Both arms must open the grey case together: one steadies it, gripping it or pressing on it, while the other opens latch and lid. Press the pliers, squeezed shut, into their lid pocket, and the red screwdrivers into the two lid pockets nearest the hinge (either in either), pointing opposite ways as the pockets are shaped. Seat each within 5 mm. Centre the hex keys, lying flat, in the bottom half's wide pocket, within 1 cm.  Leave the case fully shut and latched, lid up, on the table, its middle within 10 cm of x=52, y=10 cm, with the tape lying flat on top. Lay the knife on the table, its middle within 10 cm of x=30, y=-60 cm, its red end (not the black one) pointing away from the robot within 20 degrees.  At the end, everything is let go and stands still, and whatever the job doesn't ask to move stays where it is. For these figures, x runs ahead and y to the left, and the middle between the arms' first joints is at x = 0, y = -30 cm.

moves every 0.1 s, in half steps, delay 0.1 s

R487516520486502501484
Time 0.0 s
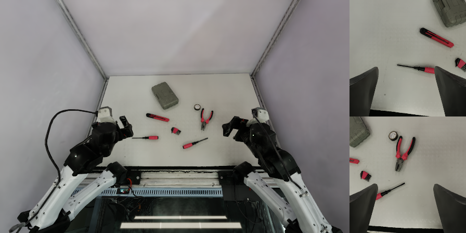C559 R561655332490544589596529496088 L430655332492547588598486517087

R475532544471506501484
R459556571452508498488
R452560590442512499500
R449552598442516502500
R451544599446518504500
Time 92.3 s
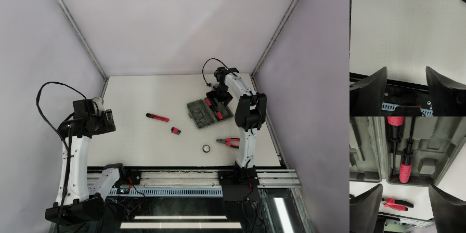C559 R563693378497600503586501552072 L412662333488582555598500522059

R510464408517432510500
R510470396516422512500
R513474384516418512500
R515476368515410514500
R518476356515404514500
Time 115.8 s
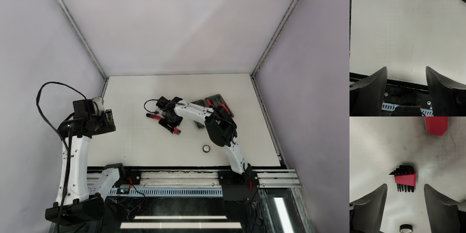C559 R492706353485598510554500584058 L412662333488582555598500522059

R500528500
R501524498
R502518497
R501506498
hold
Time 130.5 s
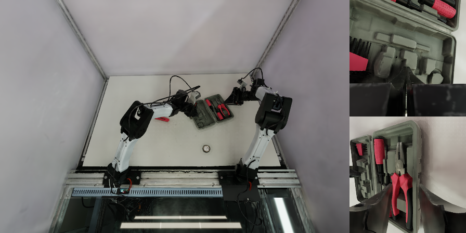C559 R575701398433560544573563526041 L531705378581553523548460422000

R464508490 L475550475488498512500
R465508488492498505500 L475552475488498512500
R466496486491498506500 L477550476488496512500
R466484486491498504500 L477550476487496513500
R465466485493498500500 L477550476487496513500
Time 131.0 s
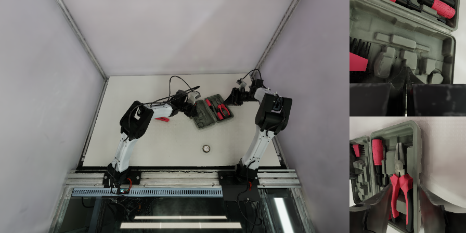C559 R575701398435561546575561526042 L531705378582553523548460422000

R463450487494498499500 L477550476487496513500
R462434486498498492500 L477550476487496513500
R459430486499498486500 L477550476487496513500
R469436493504502474500 L477550476487498513500
R477444495506508464500 L477550476487498513500
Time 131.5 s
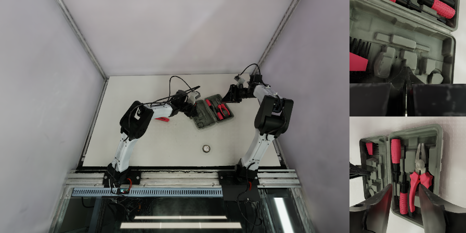C559 R569691396436563545577557530042 L531705378582552523548460422000

R472454492507510458500 L477550476487496513500
R467462489508510456500 L477550476487496513500
R462476481506510457500 L477550476487496513500
R461494479502512459500 L477550476487498513500
R463508477500514462500 L475550475487498513500
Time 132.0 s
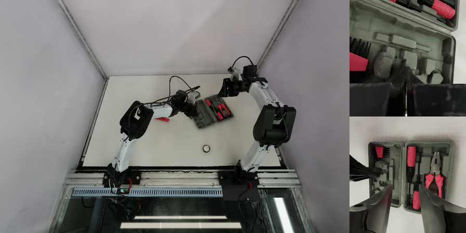C559 R560675394451570552587534537042 L531705378582552523548460422000

R461514476499516464500 L477550476487496513500
R463516480501516468500 L477550476487496513500
R466514483502516471500 L475550475487496513500
R468518487502516473500 L475550475487496513500
R473520490503516476500 L475550475487498513500
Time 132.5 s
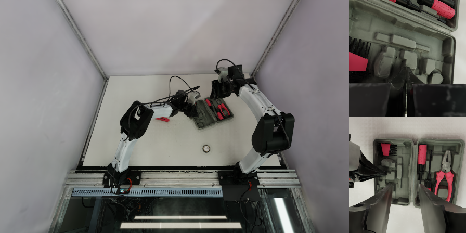C559 R548672389463575555591516538042 L531705378582552523548459422000

R473524490503514480500 L475550475488498516500
R474524493504514482500 L475550475488498516500
R478520498505512484500 L475550475486498515500
R480518502504512486500 L475550475486498515500
R494518506504512490500 L475550475486498515500
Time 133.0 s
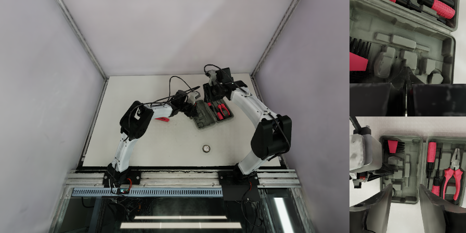C559 R540672384470578556592507539042 L531705378582552523548459422000

R504518509501512494500 L475550475488498516500
R509506508500512496500 L475550475488498516500
R509494508500510496500 L475550475486498515500
R519482512501510494500 L475552475486498515500
R526468518504510493500 L475550475486498515500
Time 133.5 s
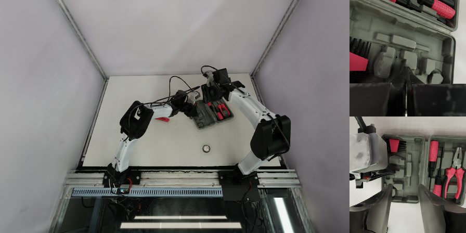C559 R539672383472579555592505539042 L531705378582552523548459422000

R541468532510510492500 L475550475488498516500
R556478539511508490500 L475550475488498516500
R559510538511510486500 L475550475486498515500
R547532534509510485500 L475550475486498515500
R528544524508506484500 L475550475488498516500
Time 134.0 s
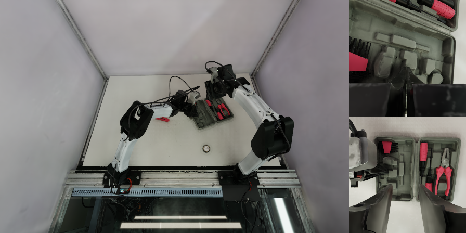C559 R544668386475577558593502537042 L531705378582552523548459422000

R518554516504506486500 L475550475488498516500
R515544514503506488500 L475550475486498515500
R513528517505506491500 L475550475486498515500
R511520521507506493500 L475550475486498515500
R510520518504506493500 L475550475488498516500
